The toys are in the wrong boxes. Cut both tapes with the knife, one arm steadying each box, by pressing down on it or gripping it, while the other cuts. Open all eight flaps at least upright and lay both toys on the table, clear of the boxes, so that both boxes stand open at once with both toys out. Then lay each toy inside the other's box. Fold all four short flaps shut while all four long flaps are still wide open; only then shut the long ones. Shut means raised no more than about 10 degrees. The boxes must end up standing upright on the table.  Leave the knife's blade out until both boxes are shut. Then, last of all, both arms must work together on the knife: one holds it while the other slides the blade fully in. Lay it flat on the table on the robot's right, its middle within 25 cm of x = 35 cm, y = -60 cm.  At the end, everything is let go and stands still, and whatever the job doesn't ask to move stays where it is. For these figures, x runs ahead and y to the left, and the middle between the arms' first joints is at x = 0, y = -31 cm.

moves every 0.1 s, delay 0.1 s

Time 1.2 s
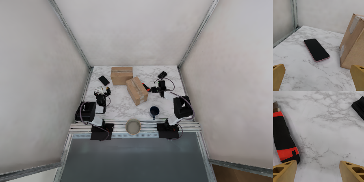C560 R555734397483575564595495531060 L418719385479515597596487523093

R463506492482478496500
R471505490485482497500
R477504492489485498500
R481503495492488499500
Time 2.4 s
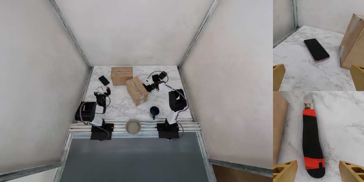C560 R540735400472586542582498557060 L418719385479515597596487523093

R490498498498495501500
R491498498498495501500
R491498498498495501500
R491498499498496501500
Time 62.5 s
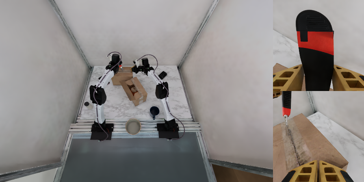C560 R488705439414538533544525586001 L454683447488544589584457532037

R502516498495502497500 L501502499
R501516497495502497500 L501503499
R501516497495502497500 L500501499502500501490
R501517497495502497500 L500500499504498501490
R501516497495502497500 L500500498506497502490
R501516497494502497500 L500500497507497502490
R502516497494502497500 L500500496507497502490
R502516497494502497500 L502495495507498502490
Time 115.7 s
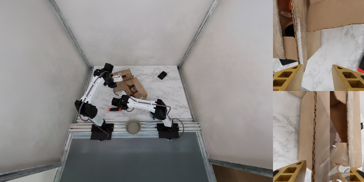C560 R493707353521571567570441540025 L454692381516594531532525409039

R499494508501501503500 L490486519508495502500
R501493508501501503500 L490487518508495502500
R500493508501501504500 L491489516507496502500
R500493507501501504485 L494494510504498501500
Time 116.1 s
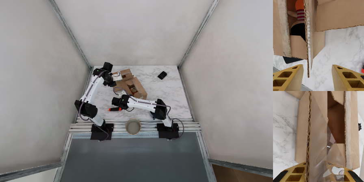C560 R493707354521571568570440540016 L453690384514593535534529411039

R500493507501501504485 L497497505
R499496505499501504494 L499499502
R497499503499501504500
R497499503499501504500
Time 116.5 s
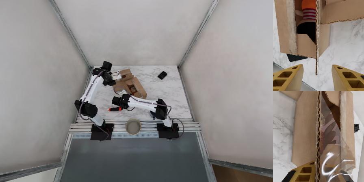C560 R494705355522569569569440539001 L451689386513592538536531412039

R498499502499501504500
R498499502499501503500
R498499502499501503500
R498500501
hold
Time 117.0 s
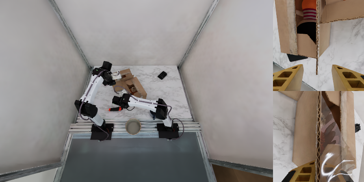C560 R494705356521570568571441539001 L451689386513592538536531412039

hold
hold
hold
hold
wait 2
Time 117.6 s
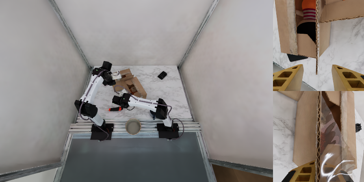C560 R494705356520571567571442539001 L451689386513592538535531412039

hold
R504498501501498500500 L500508503
R510496502501497500500 L500516506500501501500
R516495503501494500500 L501523510
R522494504502491499500 L503530511
R529493505503488497500 L504533511
R533492506504486496500 L504532511
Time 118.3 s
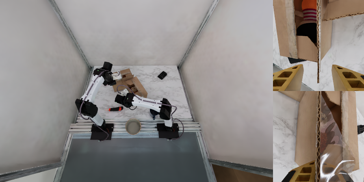C560 R497705356514573567572446544001 L451693389513591538535532412039

R539492505505484494500 L504531510
R543492503505484493500 L504531509
R532492502505487493500 L503525506
R532492501504487493500 L502518503
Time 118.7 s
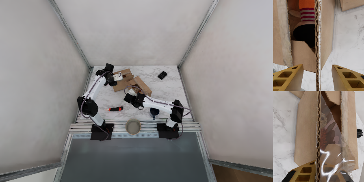C560 R510704357507572569565444552001 L452701392513592538535532412039

R535495501504487493500 L502511501
R533496500504488493500 L501509499
R538495498503488493500 L501510498
R539497497503487492500 L501510497
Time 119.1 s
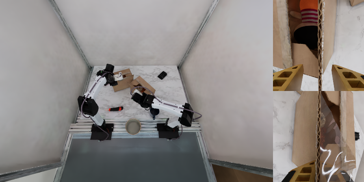C560 R519704358501571570558443557001 L453702393513591539535533412039

R533499497502488492500 L501509497
R536500495502486493500 L501505498499501500461
R536502495501484493500 L501502499499500500461
R541503492501481495500 L501501499500500500484
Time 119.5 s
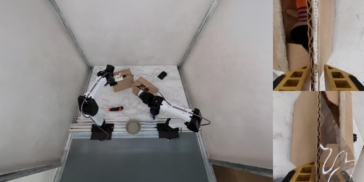C560 R530703357495571570551442563001 L452704393513592538534532412010

R542502491501479495500
R536502489501475496500
R529502488502472496500
R525501488504470497500
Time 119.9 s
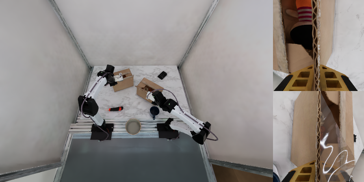C560 R546703355485572568543442570001 L452704393513592538534532412003

R522500488505468498500
R524499490506472498500
R525499491506475498500
R510503490504479498500
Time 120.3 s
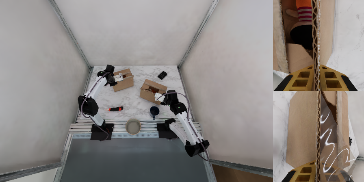C560 R560701355475568569532439572001 L452704393513592538534532412003

R509507489502482497500
R509509489501485497500
R511507491501489499500
R511509491500492498500
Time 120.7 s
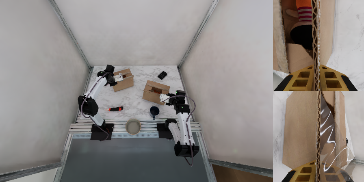C560 R569701355471566569525435572001 L452704393513592538534532412003

R506509490499491499500
R506509491498492499500
R504510493497493499500
R502509493496495500500
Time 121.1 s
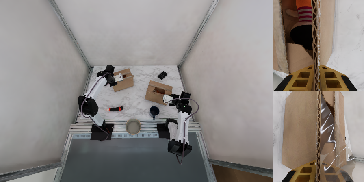C560 R574701354471565570523434571001 L452704393513592538534532412003

R502508492496497500500
R504507492496498501500
R505507493496499501500
R504506493495499501500
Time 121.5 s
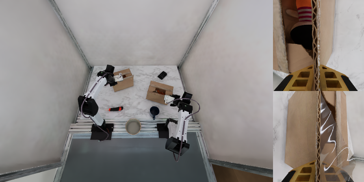C560 R577703354470566569523435572001 L452704393513592538534532412003

R503505494496499501500
R499503494496499501500
R497501495497498501500
R496500495498498501500
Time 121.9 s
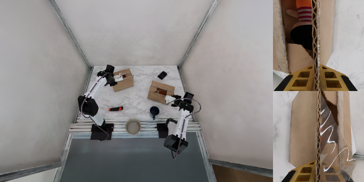C560 R579704353471567568525437574001 L452704393513592538534532412003

R496500495498498501500
R495500495498498501500
R495500496498498501500
R495499496
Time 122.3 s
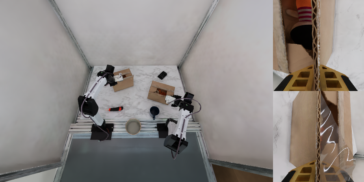C560 R579704353470568567525438574001 L452704393513592538534532412003

R496499498
R497500499
hold
hold
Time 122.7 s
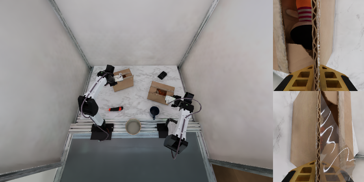C560 R579704352470569566525439575001 L452704393513592538534532412003

hold
R499500500500499500536 L499498494500500500499
R499500500500499500536 L498496488502501501499
R499500500500499500524 L496495477504501502499
L495495468504501503499
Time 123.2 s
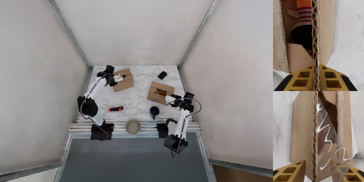C560 R578704352470568566524438575035 L452704392513590541535534413003

L492495458505502504499
L486495454507503506499
L485494467506501506499
L480492469507501507499
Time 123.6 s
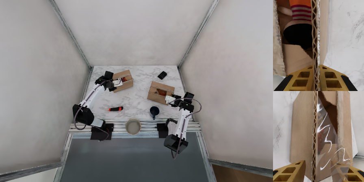C560 R578704352470568566524438575035 L452705380514588545534539414003

L478492470509502508499
L481493473508502507499
R497494491498500501500 L476491471509503509499
R494487482497500502500 L473491472510504509499
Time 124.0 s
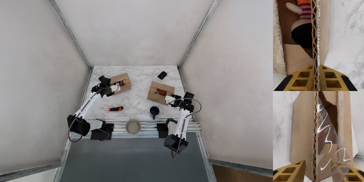C560 R578704352469569566524439575035 L447705371512585551533545417003

R495487483 L477491478508504508499
R493485478497500502500 L470491477509504510499
R492485473496500502500 L466491478510505511499
R494486477497500501500 L471492481509505509499
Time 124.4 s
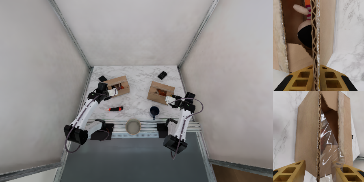C560 R577700348467570563524441577035 L442705363510582557529553420003

R496481482501500500500 L471492480509506509499
R499480486503501499500 L476493482507507507499
R501480490504501498500 L480493483507507506499
R500487493 L483495485505507505499
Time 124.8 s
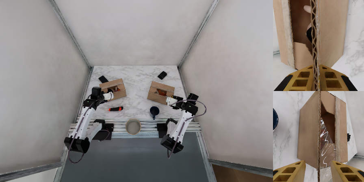C560 R576693343468569565524440576035 L432705357506577564526561425003

R498495494 L488496488504507504499
R499499496 L488496490504506503499
R500499497 L490497491503505503499
R500498498 L491498491502504503499
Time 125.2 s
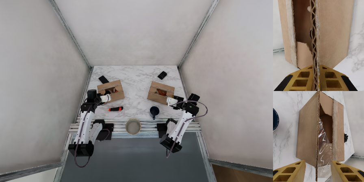C560 R576691342468569565522439576035 L427705355506574567525564427003

R501498498 L492498492502504504499
R501498498 L491499492501503504499
R500499498 L490500492501502504499
R500499499 L489500491501501504499
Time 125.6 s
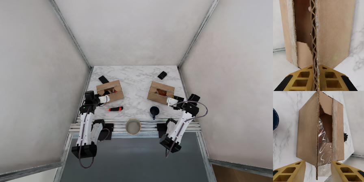C560 R576691342469569566523438575035 L425705354507572569525566429003

L492500492500501504499
L494500493499502505499
L496500494499502505499
L496498494499502504499
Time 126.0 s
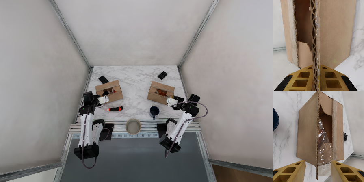C560 R576691342469568566523438575035 L424705353507571570525567430003

L496498494499501504499
L496498494499501504499
L497498495499501504499
L497499495499500503499
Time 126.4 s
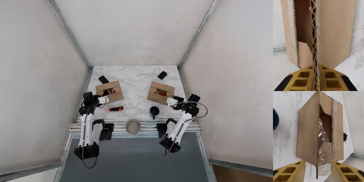C560 R576691342469568566523438575035 L424705353507571570523567430003

L497499496
L497498497
L497498499
L498497500
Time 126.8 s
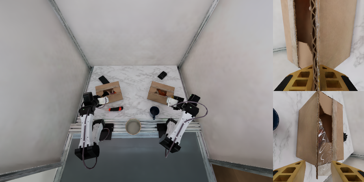C560 R576691342469568566523438575035 L423705352506571570521567429003

L499497501
L499497501
L499497501
L499497501
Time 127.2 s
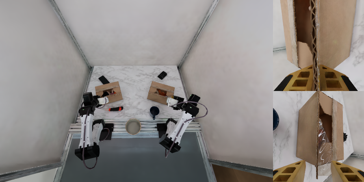C560 R576691342469568566523438575035 L423705351506572569521567429003

L500497502
L500497502
L500497502
R504489508495507497500 L500497502502500500535
R508479515491513494500 L500498502501501500535
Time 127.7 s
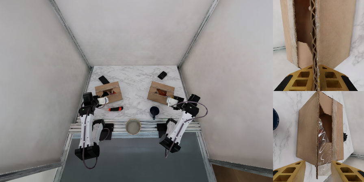C560 R576690342469569566523438575035 L423705351505572569522566429008

R512476527491517491524 L501497503502501500523
R521482538493522489524 L503496504503502499500
R527488545495526487513 L504496504503503499500
R525492550497525485520 L504496504503503499500
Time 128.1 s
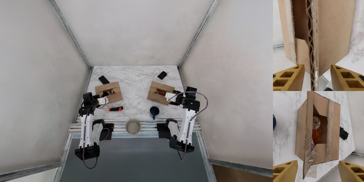C560 R575684348476577559523445580058 L422705350503573568522566428036

R520492553500524484520 L504496504503502499500
R516493555502522484511 L504496504503502499500
R515491541505519487500 L504496504503502499500
R510495539507517488511 L504496504502502499500
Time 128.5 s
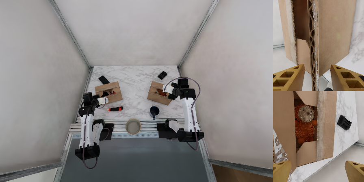C560 R576686361494585553526451583078 L422705351503573568522566429036

R503498538508515488511 L503498503
R495503546507514487506 L502498501
R498501539507513490500
R496505531507512490500 L501494490499501499500
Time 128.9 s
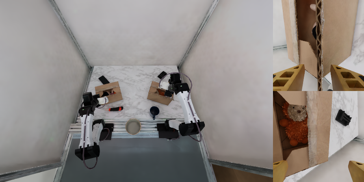C560 R573690370505586550527451583088 L422704351504572570522567429036

R492509524508511491500 L501489480498501499500
R484517523506508490500 L502486471496501499500
R484526522505506492500 L502485462493500499500
R487532520504505493500 L504486455491501498500
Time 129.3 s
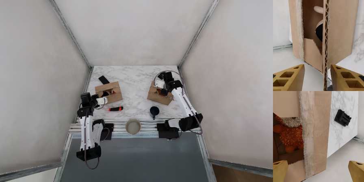C560 R568695376513586550526449582088 L422699348504570572521569431036

R494522516505505495500 L504494462490501497500
R500518520507505496500 L498493473490495500500
R505517524508505497500 L493491483490490502500
R509523523506505496500 L489482497491486504514
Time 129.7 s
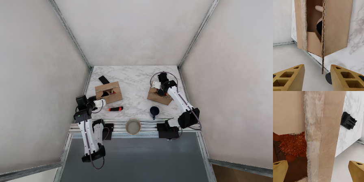C560 R564703379515586548525450583088 L422691341503570571522569431036

R510526522505504496500 L484479510490482505514
R511520518505504496500 L484490511489483504508
R509509517505503496500 L486498518489484505517
R507501516505502496500 L491501522491486506517
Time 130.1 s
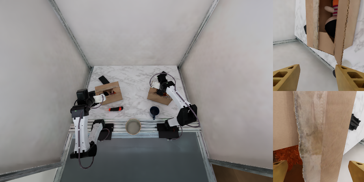C560 R566710382516586548526450582088 L422682346497572569524568430053

R507497516505502496500 L497499530492490507509
R508493517505502497500 L498501535494489508522
R507488518506502497500 L498502539496487509522
R506486518506501497500 L500502541499487510512
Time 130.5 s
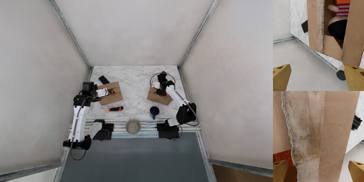C560 R567711384517587547526450583088 L424682356491578562523562425081

R505489514505501497500 L496500529501488508500
R505489510503501497500 L498505526502487508500
R506487506501502497500 L502510525503488508500
R506484505501502497500 L508517530502489509500
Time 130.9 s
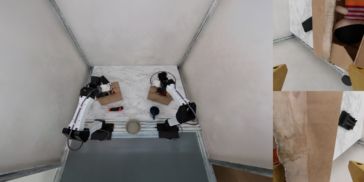C560 R567708387517586548526449582088 L427685366484579559524561424087

R507481506501502497500 L510525527500490509500
R508481507500502497500 L510532521498491509500
R508483508499502497500 L508533513497492509500
R509481511499502497500 L502535512498493508500
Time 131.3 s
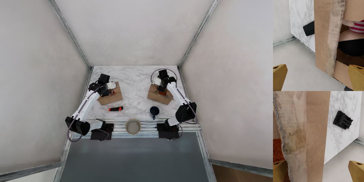C560 R568702388517586548527449582088 L434691374479579558523562425087

R509480513499502497500 L497534514499492507500
R510479518499502498500 L490532516500493506500
R511480520500502498500 L486532517500494506500
R512488522499502498500 L482533514499495506500
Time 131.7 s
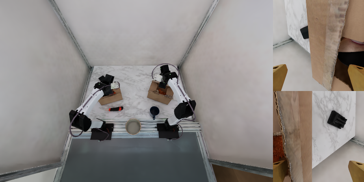C560 R569695393517587547528450582088 L437699379476579557523562425087

R512495523497502498500 L478535512497495507500
R512504524496502498500 L480525511497496507500
R512510524496501498500 L484514510497497506500
R511515521496501498500 L486505508497498505500
